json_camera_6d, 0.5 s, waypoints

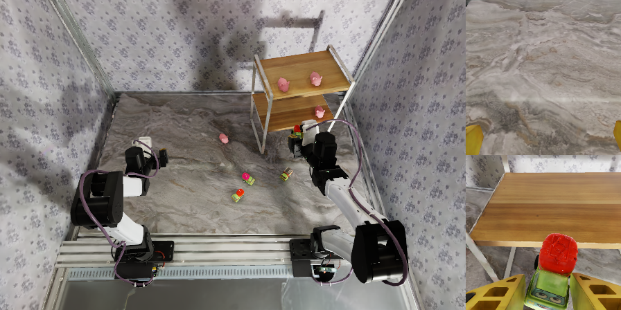R 234 -68 929, -24 -57 79, 97 -21 14, 32. L -335 -14 1041, -6 -51 86, 100 -5 4, 93. Camera 959, 0 -51 -86
{"right": {"position": [0.234, -0.068, 0.929], "rotation": [-0.087, -0.794, -0.601, 0.967, -0.211, 0.139], "gripper": 0.032}, "left": {"position": [-0.335, -0.014, 1.041], "rotation": [-0.019, -0.861, -0.508, 0.998, -0.047, 0.043], "gripper": 0.093}}

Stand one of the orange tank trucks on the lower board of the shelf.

{"right": {"position": [0.214, -0.107, 0.910], "rotation": [-0.125, -0.708, -0.695, 0.890, -0.389, 0.237], "gripper": 0.022}, "left": {"position": [-0.335, -0.014, 1.041], "rotation": [-0.019, -0.861, -0.509, 0.998, -0.047, 0.043], "gripper": 0.093}}
